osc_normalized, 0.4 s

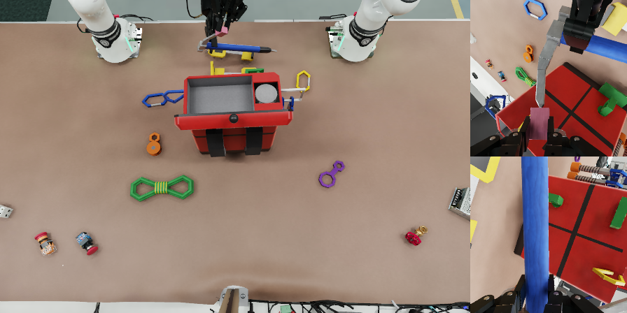R 126 -74 202, 91 5 -41, 37 36 86, 29. L 176 -30 333, 67 -30 -68, -28 74 -61, 23. Camera 863 31 1039, -33 -2 -94, -1 100 -2

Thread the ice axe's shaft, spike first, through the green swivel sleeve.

[-0.001, -0.002, -0.002, 0.000, 0.000, 0.000, 1.00, -0.026, -0.061, -0.069, 0.000, 0.000, 0.000, 1.00]
